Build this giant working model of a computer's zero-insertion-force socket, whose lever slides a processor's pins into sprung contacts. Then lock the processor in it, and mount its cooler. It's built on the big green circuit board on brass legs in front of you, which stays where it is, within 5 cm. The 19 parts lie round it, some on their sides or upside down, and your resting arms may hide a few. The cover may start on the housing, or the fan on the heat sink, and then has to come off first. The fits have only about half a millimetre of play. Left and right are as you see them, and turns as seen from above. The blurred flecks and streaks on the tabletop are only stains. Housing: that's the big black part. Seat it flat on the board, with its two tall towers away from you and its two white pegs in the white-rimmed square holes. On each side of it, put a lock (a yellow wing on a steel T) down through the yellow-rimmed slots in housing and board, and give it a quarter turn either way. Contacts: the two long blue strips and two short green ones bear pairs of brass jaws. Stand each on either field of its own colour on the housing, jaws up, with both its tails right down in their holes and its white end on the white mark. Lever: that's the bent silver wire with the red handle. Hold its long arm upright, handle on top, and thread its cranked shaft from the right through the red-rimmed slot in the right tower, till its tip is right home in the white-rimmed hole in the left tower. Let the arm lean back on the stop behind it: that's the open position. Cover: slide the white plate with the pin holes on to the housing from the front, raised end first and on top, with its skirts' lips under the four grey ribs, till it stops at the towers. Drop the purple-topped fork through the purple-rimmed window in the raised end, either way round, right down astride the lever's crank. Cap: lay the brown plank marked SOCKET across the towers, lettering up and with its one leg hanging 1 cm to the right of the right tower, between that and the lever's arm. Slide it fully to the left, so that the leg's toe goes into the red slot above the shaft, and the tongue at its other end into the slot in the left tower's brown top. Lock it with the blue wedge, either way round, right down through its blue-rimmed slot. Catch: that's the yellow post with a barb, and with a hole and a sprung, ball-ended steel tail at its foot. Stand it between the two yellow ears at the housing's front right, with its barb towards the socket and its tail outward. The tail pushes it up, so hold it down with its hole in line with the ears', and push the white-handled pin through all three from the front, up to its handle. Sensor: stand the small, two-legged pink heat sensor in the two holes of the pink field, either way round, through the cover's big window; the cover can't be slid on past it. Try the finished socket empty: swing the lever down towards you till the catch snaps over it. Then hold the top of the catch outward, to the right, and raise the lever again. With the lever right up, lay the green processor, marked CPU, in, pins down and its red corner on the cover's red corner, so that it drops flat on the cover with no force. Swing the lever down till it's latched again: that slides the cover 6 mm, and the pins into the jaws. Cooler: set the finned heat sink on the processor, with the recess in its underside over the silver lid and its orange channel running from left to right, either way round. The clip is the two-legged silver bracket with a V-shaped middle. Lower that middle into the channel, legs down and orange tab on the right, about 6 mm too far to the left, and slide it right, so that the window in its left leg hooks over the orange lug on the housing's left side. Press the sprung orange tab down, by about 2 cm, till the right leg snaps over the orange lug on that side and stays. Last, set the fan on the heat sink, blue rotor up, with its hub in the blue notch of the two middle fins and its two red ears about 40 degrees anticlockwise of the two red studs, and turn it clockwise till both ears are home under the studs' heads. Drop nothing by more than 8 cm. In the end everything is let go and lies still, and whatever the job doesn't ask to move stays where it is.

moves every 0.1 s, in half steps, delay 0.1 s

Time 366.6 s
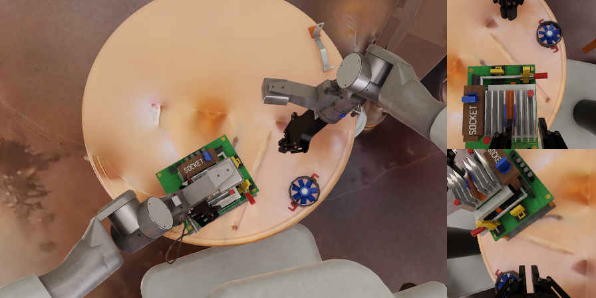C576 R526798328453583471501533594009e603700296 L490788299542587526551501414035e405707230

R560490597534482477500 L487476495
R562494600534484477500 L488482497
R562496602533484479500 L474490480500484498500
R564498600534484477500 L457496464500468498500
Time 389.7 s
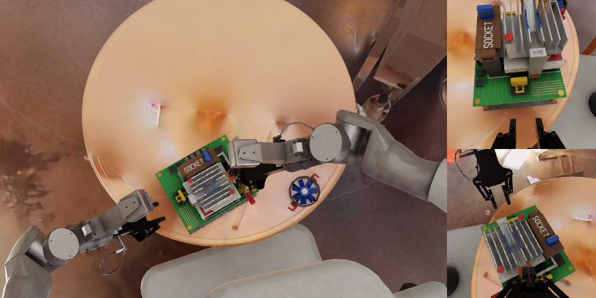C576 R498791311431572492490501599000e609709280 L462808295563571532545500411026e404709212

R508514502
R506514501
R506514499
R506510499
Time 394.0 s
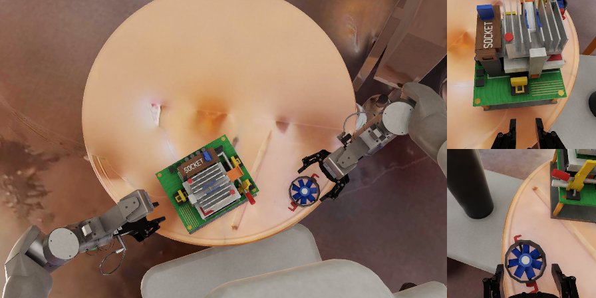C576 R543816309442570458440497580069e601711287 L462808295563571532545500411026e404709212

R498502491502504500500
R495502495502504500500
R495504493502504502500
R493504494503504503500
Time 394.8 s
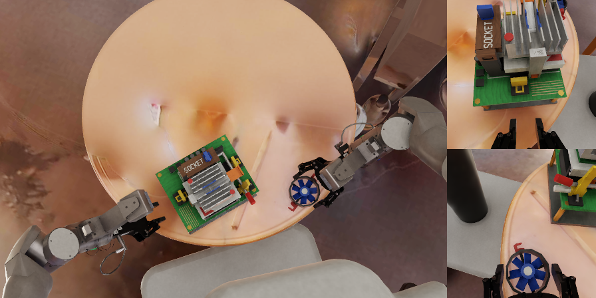C576 R540818306438570464444493582069e604711284 L462808295563571532545500411026e404709212

R502510500
R502510502
R495506505
R494502509
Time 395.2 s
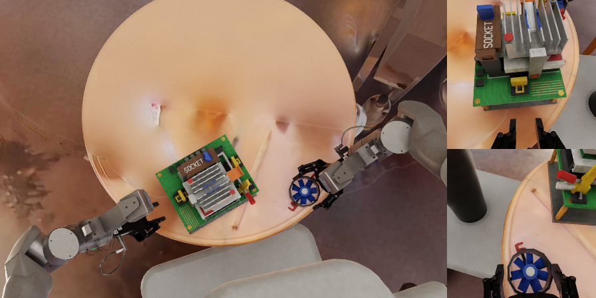C576 R540819306438570464444493583069e603712284 L462808295563571532545500411026e404709212

R496502507
R499502504
R500506502
R498508502
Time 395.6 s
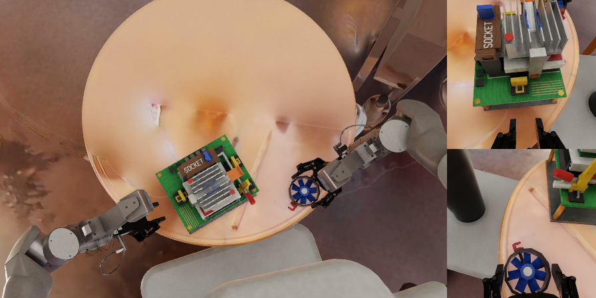C576 R539820306438570465445493583069e601712284 L462808295563571532545500411026e404709212

R498510500497496497500
R498512500493490494500
R495506503495494497500
R493502505497496497500
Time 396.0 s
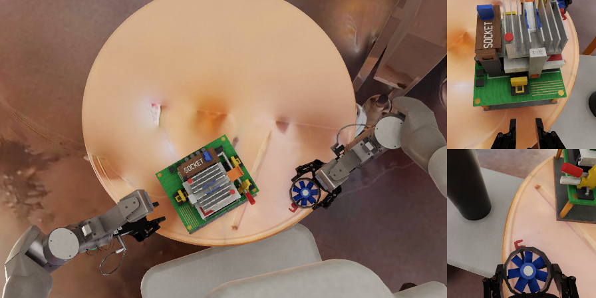C576 R540822306441570460441497581069e597714286 L462808295563571532545500411026e404709212

R498504500495494497500
R495502503
R497500505
hold
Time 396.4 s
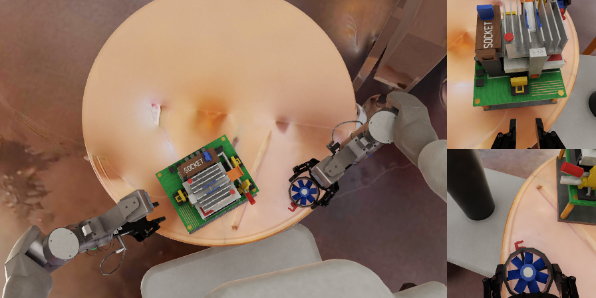C576 R539823306444570456438500579069e593715288 L462808295563571532545500411026e404709212

hold
hold
R500500500500502500484
R498500500500500500484
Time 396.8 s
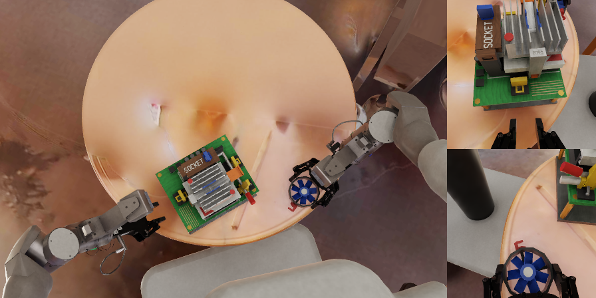C576 R539823306444570456439500579069e593715288 L462808295563571532545500411026e404709212

R500500500500500500487
R500500500500500500487
R500500500500500500487
hold
R500494500
R500488500
R500482500
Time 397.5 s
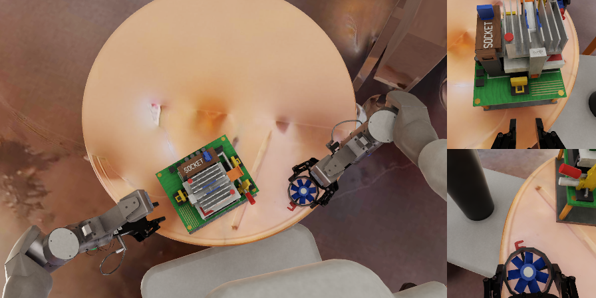C576 R539822306444570456438500579068e594714288 L462808295563571532545500411026e404709212

R502480498
R502472500
R502464500
R494444501500504500490
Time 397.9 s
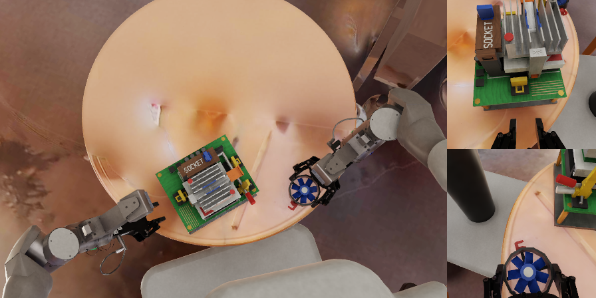C576 R539817306444570456438500579068e600711287 L462808295563571532545500411026e404709212

R486428499
R478398497502504502490
R472378498502506502490
R469368499502508500490
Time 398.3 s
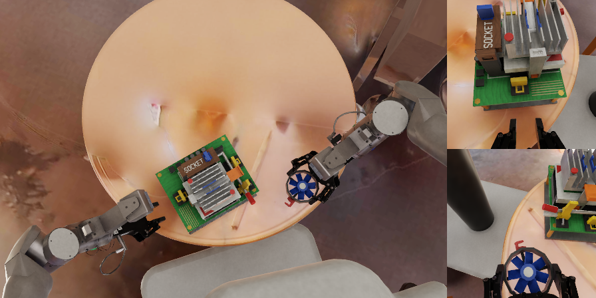C576 R535801306442570458442500581068e611704285 L462808295563571532545500411026e404709212

R468366497502508500490
R442386495502514502490
R419406496502520500490
R389446492500524502490
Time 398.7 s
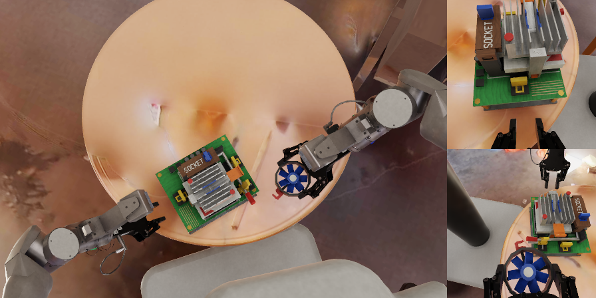C576 R525777305439571464450501587068e620694284 L462808295563571532545500411026e404709212

R372478494502528502490e464554494
R364506486500530502490e445576490
R365520482499530504490
R395534485500524502490
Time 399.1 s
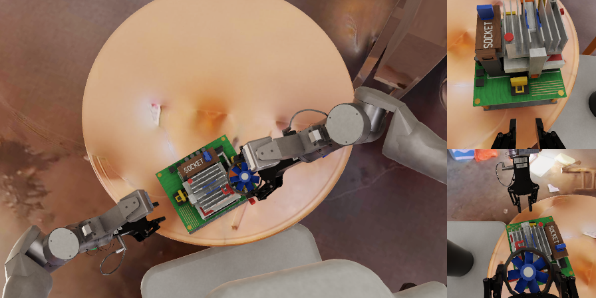C576 R501775306433571480471500596068e614703283 L462808295563571532545500411026e404709212

R421544485498516502490
R463542492498508500490
R487532493
R500520500
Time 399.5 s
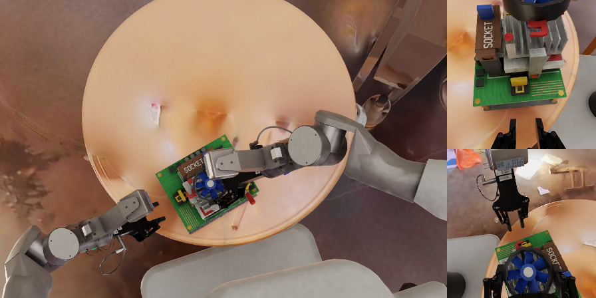C576 R488782304431571486480500598068e605712281 L462808295563571532545500411026e404709212

R500514500
R500508500
R500504500
hold
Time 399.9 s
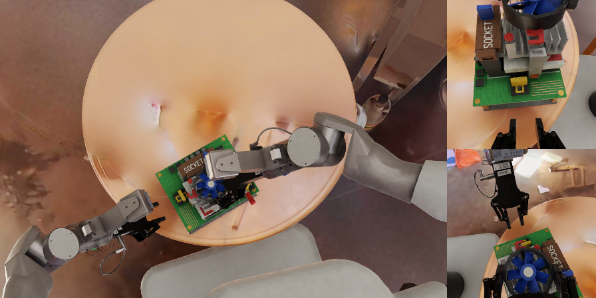C576 R488784304431571486481501598068e604713281 L462808295563571532545500411026e404709212

hold
R500502498
R500504498502500502490
R500508500
R502512500
R502510500
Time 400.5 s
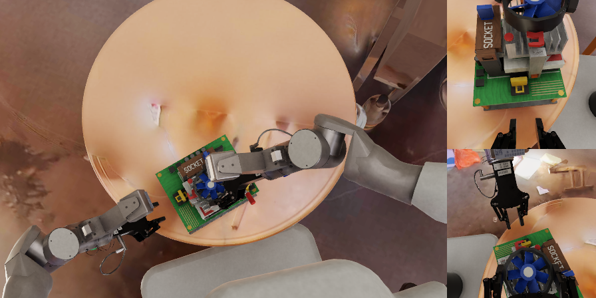C576 R488785304430570486481500598068e604713281 L462808295563571532545500411026e404709212

R500506498
R500506498
R500506500
R500506500
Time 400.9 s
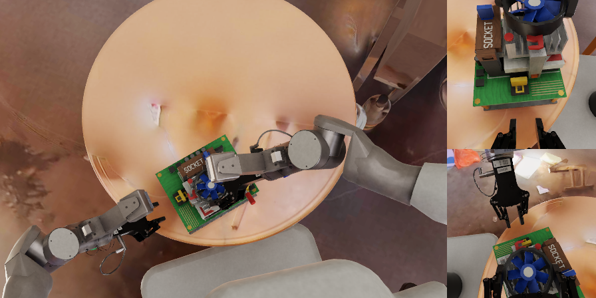C576 R488787304430570486481500598068e603713280 L462808295563571532545500411026e404709212

R500506500
R500504500
hold
hold
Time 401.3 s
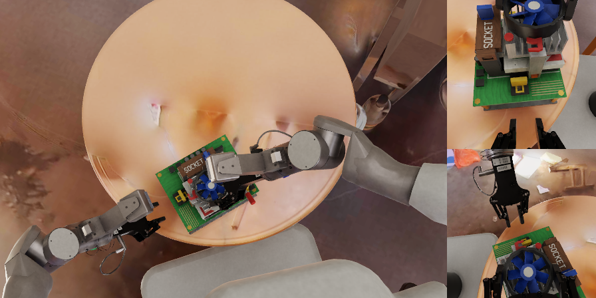C576 R488788304430570486481500598068e603714280 L462808295563571532545500411026e404709212

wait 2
R500500500500512500490
R498500502500524500490
R500500500498534500490
R502500500498542500490
R502500500500544500490
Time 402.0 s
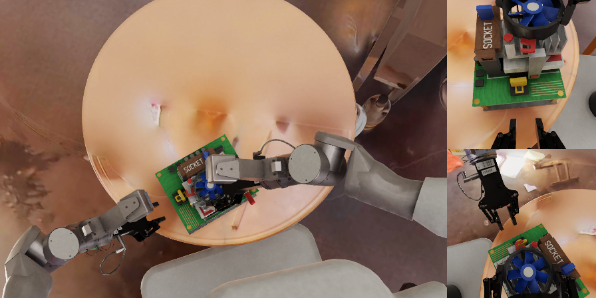C576 R487788304429570500499500600068e605715274 L462808295563571532545500411026e404709212

R502500498500542500490
R502500498498536500490
R502500498498532502490
R502500500498528502490
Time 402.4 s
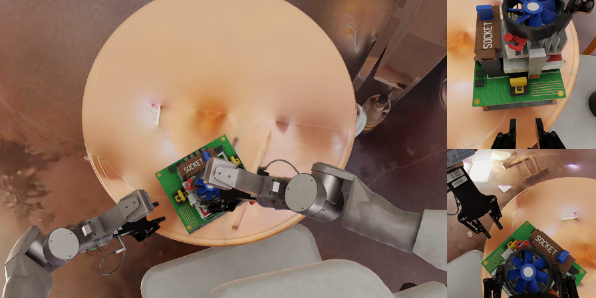C576 R487788304431570520527500596068e605719264 L462808295563571532545500411026e404709212

R502500500498526500490
R502500500500522500490
R500500498500520500490
R500500500498516500490
